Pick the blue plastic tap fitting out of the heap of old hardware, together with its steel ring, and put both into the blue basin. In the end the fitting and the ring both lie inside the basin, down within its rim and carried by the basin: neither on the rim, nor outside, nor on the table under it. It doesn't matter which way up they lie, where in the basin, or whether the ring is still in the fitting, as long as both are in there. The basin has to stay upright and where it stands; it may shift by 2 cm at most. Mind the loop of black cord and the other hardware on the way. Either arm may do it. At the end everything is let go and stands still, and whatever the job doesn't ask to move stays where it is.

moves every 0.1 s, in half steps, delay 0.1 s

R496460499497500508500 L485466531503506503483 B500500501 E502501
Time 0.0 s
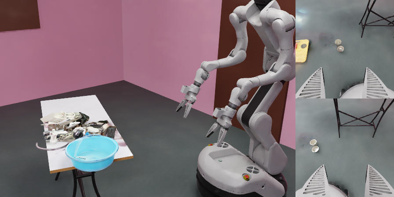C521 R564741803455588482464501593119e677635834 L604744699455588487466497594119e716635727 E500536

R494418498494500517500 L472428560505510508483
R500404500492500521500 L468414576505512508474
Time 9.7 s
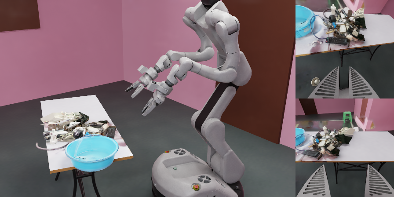C521 R467690772427562474465499594119e611626814 L494699707440580508490483598026e623635702 E500536

B522497500
B523497500
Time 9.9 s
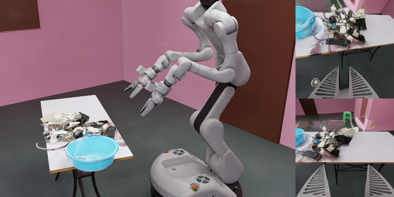C521 R465690771427562474465499594119e609626813 L492699707440580508490483598026e620635701 E500536

B523497500
B523498500
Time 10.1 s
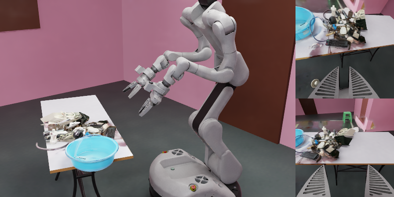C521 R463690770427562474465499594119e606626812 L489699706440580508490483598026e618635701 E500536

B523498500
B522498501
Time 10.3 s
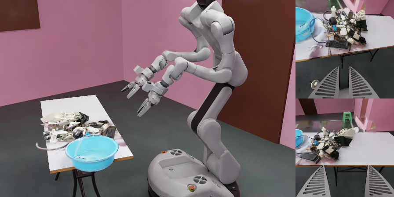C521 R460690770427562474465499594119e604626811 L487699705440580508490483598026e615635700 E500536

B522498500
B522498500
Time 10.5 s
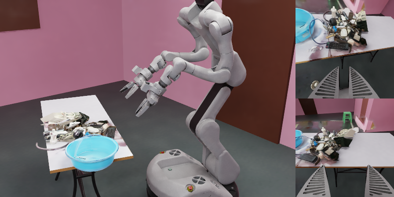C521 R458690769427562474465499594119e602626811 L485699705440580508490483598026e613635699 E500536

B522498500
B522498500
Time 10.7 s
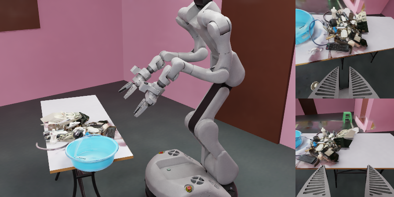C521 R455690768427562474465499594119e599626810 L482699704440580508490483598026e610635698 E500536

B523497500
B523497500
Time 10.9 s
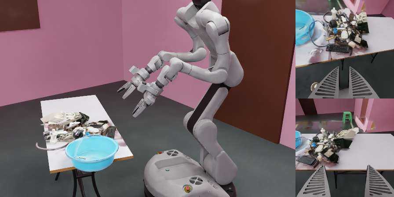C521 R453690767427562474465499594119e597626809 L480699703440580508490483598026e609635698 E500536

B523497500
B523498500
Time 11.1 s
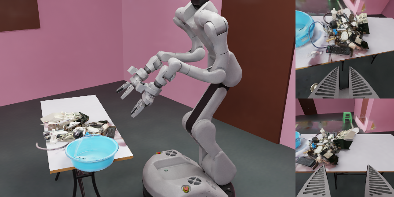C521 R451690767427562474465499594119e595626808 L478699702440580508490483598026e606635697 E500536

B522498500
B522498500
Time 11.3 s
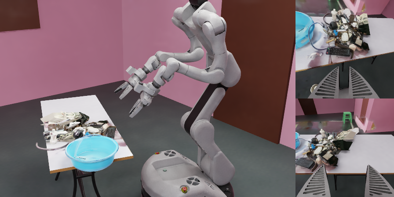C521 R448690766427562474465499594119e592626808 L475699702440580508490483598026e604635696 E500536

B522498500
B522498500
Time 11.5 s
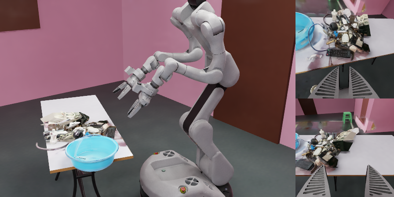C521 R445690765427562474465499594119e589626807 L472699701440580508490483598026e601635695 E500536

B522498500
B522497500
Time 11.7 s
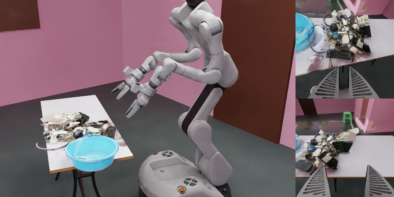C521 R443690764427562474465499594119e587626806 L470699700440580508490483598026e598635694 E500536

B522497500
B522497500
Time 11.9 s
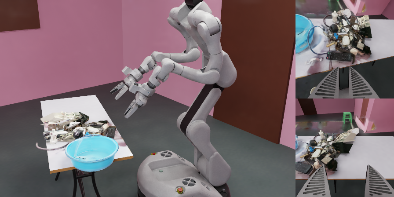C521 R441690764427562474465499594119e585626805 L468699699440580508490483598026e596635694 E500536

B523498500
B523498500
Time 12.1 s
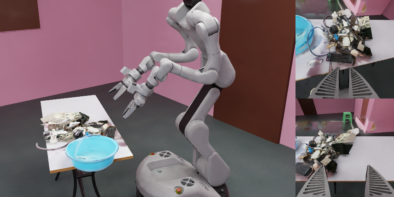C521 R438690763427562474465499594119e582626805 L465699698440580508490483598026e593635693 E500536

B523498500
B523498500
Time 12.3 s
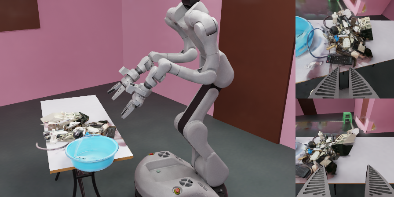C521 R436690762427562474465499594119e580626804 L463699698440580508490483598026e591635692 E500536

B522498500
B522498500
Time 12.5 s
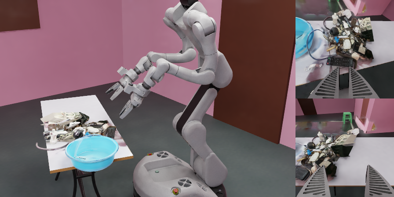C521 R433690761427562474465499594119e577626803 L460699697440580508490483598026e588635691 E500536

B522497500
B522497500
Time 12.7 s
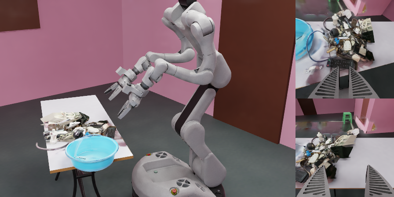C521 R431690760427562474465499594119e575626802 L458699696440580508490483598026e587635691 E500536

B522497500
B523498500
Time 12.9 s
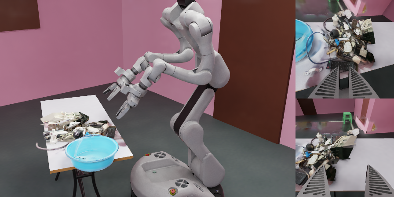C521 R428690760427562474465499594119e572626801 L455699695440580508491483598026e583635690 E500536

B523498500
B523498500
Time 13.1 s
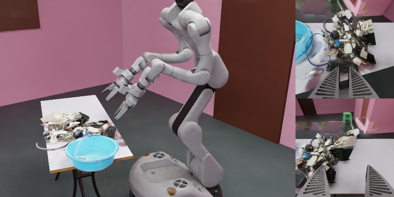C521 R426690759427562474465499594119e569626801 L452699694440580508491483598026e581635689 E500536

B522498500
B522498500
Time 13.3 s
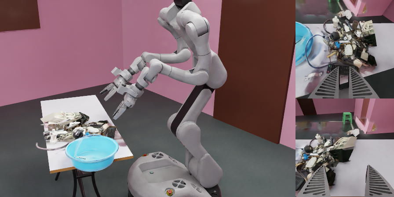C521 R424690758427562474465499594119e568626800 L451699694440580508491483598026e579635689 E500536

B522498500
B522498500
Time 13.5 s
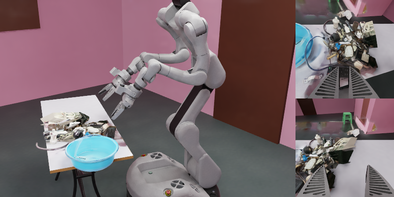C521 R422690757427562474465499594119e565626799 L448699693440580508491483598026e577635688 E500536

B522497500
B522497500
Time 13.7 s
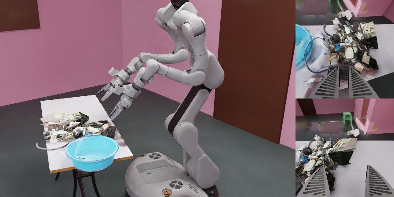C521 R419690756427562474465499594119e562626798 L445699692440580508491483598026e574635687 E500536

B523497500
B523498501
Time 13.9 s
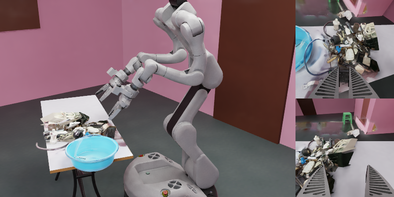C521 R417690756427562474465499594119e560626798 L443699692440580508491483598026e572635686 E500536

B523498500
B523498500
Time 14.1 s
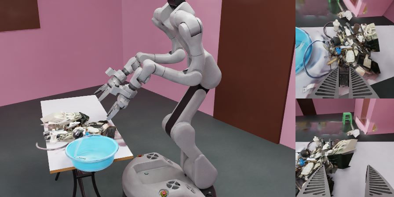C521 R414690755427562474465499594119e557626797 L440699691440580508491483598026e569635685 E500536

B522498500
B522498500
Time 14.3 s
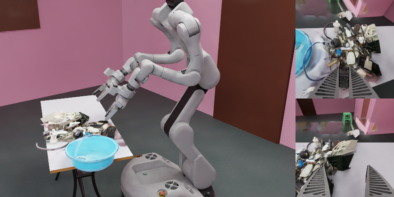C521 R411690754427562474465499594119e555626796 L438699690440580508491483598026e566635684 E500536

B522498500
B522498500
